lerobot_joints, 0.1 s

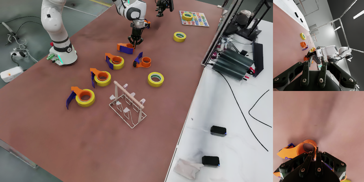R joints 45 29 2 -117 -16 136 -54, 396 -148 40, 1 -21 -98, 92 39 -7, 8. L joints -1 24 -14 -134 -101 101 90, 455 153 226, 3 -100 -1, -38 -2 93, 42. Camera 851 -1134 873, -22 55 -80, 89 45 6
{"right_j1.pos": 45.1, "right_j2.pos": 28.6, "right_j3.pos": 1.5, "right_j4.pos": -117.5, "right_j5.pos": -15.5, "right_j6.pos": 135.8, "right_j7.pos": -54.1, "right_grip.pos": 9, "left_j1.pos": -1.3, "left_j2.pos": 23.7, "left_j3.pos": -14.3, "left_j4.pos": -134.0, "left_j5.pos": -100.8, "left_j6.pos": 100.9, "left_j7.pos": 90.4, "left_grip.pos": 47}

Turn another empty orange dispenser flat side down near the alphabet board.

{"right_j1.pos": 45.1, "right_j2.pos": 26.3, "right_j3.pos": 1.5, "right_j4.pos": -120.1, "right_j5.pos": -15.5, "right_j6.pos": 137.0, "right_j7.pos": -53.4, "right_grip.pos": 0, "left_j1.pos": -2.4, "left_j2.pos": 23.6, "left_j3.pos": -15.3, "left_j4.pos": -134.2, "left_j5.pos": -102.8, "left_j6.pos": 101.6, "left_j7.pos": 93.9, "left_grip.pos": 46}
